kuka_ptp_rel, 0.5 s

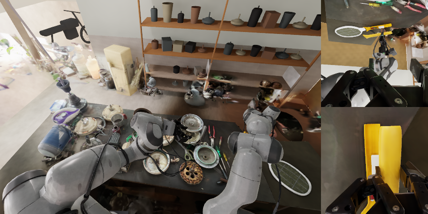R joints -18 50 -25 -78 23 123 97, 593 -735 73, 0 0 -100, 59 -81 0, 36. L joints -30 -20 -14 -137 -73 150 86, 386 -143 416, 21 -79 -57, 97 26 0, 62. Camera -101 -4 1111, 71 2 -71, 3 -100 0

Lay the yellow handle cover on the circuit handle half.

R: PTP_REL {A1 1.73, A2 -0.70, A3 0.48, A4 -5.43, A5 0.82, A6 4.62, A7 -0.21}
R: GRIP(0.4)
L: PTP_REL {A1 -0.11, A2 -0.02, A3 0.10, A4 -0.04, A5 -0.02, A6 0.04, A7 0.05}
L: GRIP(61.0)
